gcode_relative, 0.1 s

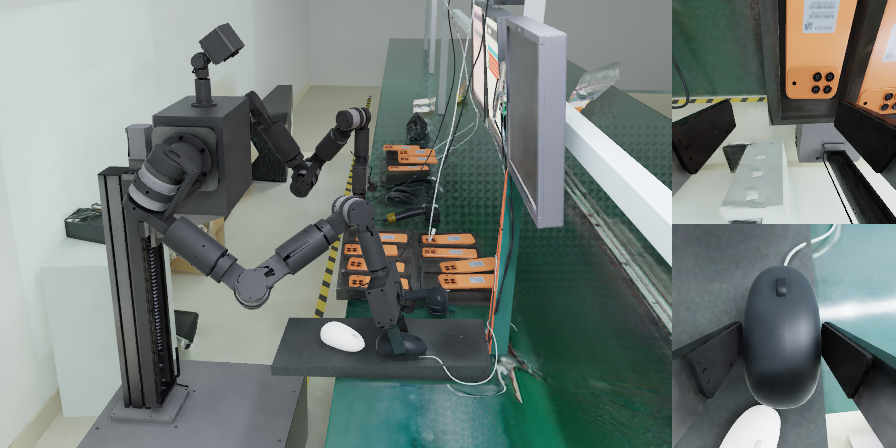R 525 -384 71, 30 -3 -95, -9 -100 1, 61. L 373 413 99, -1 -2 -100, 1 -100 2, 86. Camera 534 -1775 846, -10 93 -34, 99 11 0

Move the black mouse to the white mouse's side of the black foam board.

T1 G91 G1 X0.2 Y1.3 Z0.2 A-0.1 B0.4 C-0.3 S49.5
